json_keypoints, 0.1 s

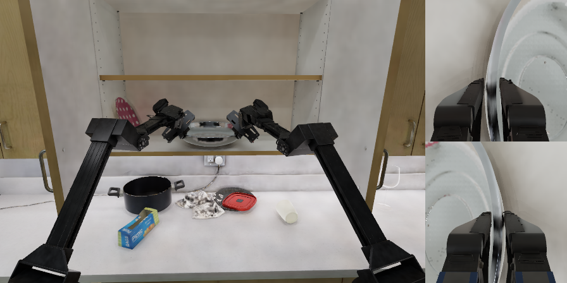R 695 -109 396, 82 3 -57, -41 -67 -62, 9. L 688 134 398, 82 -1 -57, 42 -67 61, 12. Camera -315 17 628, 97 -1 -25, -1 -100 0
{"right": {"points": [596.5, -112.3, 464.9, 700.7, -99.0, 405.1, 688.8, -118.6, 387.1]}, "left": {"points": [589.5, 134.8, 466.7, 694.8, 122.8, 408.1, 681.4, 144.3, 388.4]}}

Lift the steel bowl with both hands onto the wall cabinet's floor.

{"right": {"points": [600.9, -116.0, 459.2, 702.9, -105.8, 396.1, 694.7, -119.3, 383.8]}, "left": {"points": [592.5, 132.9, 460.8, 694.5, 124.2, 397.3, 686.1, 137.5, 385.1]}}
